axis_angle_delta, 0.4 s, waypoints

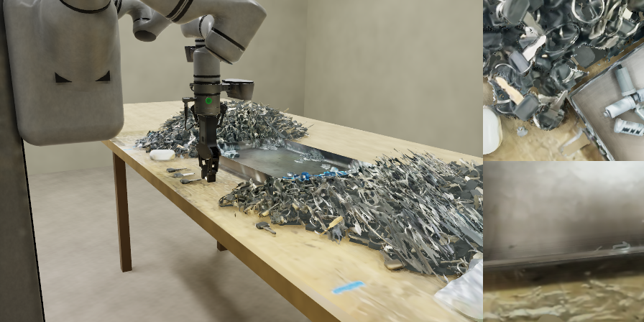R 264 -28 12, 0 0 -100, -2 -100 0, 26. L 328 104 86, 0 0 -100, 86 -52 0, 20. Camera -143 -946 298, 46 85 -25, 88 -47 0

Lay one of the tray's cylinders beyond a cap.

right position: 3.1 -2.3 5.3; rotation: -0.02 -0.03 1.00 7.0; gripper: 2.6
left position: 5.2 5.2 -1.7; rotation: 0.01 0.01 1.00 13.3; gripper: 2.6
